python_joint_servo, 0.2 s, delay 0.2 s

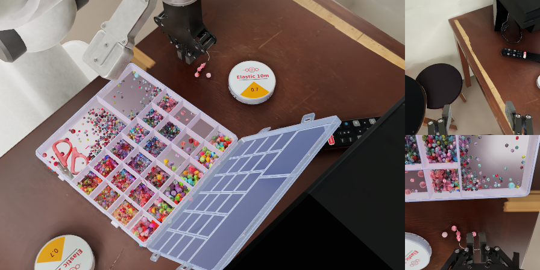R joints 84 -9 -117 -94 -72 -57 24, 204 119 23, -1 7 -100, -100 -5 1, 7. L joints 51 32 -77 -125 -31 44 -69, 255 441 285, 75 -29 -59, -37 -93 -1, 71. Camera 491 -169 555, -30 34 -89, 74 67 0
right.servo_j([1.466, -0.161, -2.049, -1.640, -1.253, -0.991, 0.411])
right.gripper.move(0.007)
left.servo_j([0.897, 0.566, -1.346, -2.184, -0.535, 0.775, -1.201])
left.gripper.move(0.071)

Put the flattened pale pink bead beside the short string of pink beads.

right.servo_j([1.609, -0.127, -1.958, -1.736, -1.085, -1.036, 0.472])
right.gripper.move(0.059)
